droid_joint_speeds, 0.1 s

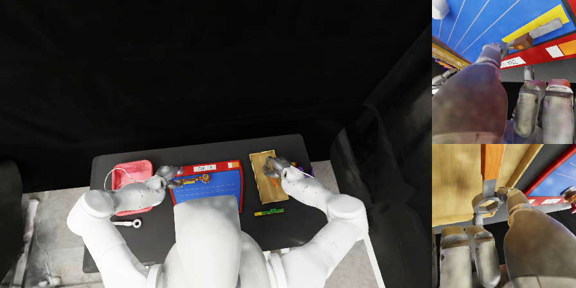R joints 76 -54 -23 74 -75 -23 -4, 482 -300 52, 13 32 -94, -94 34 -1, 41, tips -52 -70 198, -50 -122 198, -26 -77 96, -8 -80 90, 10 -87 79. L joints 104 -36 -59 88 -62 -31 -8, 461 148 72, 1 -33 -94, 100 5 -1, 40, tips -49 72 195, -49 121 196, -25 79 99, -6 81 93, 14 87 83. Camera 62 -8 1295, 43 -3 -90, -9 -100 -1

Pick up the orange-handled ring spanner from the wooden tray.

[0.18, 0.16, -0.02, 0.45, -0.12, 0.10, -0.46, 1.00, 0.000, 0.000, 0.000, 0.000, 0.000, 0.000, 0.000, 0.000, 0.000, 0.000, 0.000, 0.000, 0.000, 0.000, 0.000, 0.00, 0.00, 0.00, 0.00, 0.00, 0.00, 0.00, 0.60, 0.000, 0.000, 0.000, 0.000, 0.000, 0.000, 0.000, 0.000, 0.000, 0.000, 0.000, 0.000, 0.000, 0.000, 0.000]
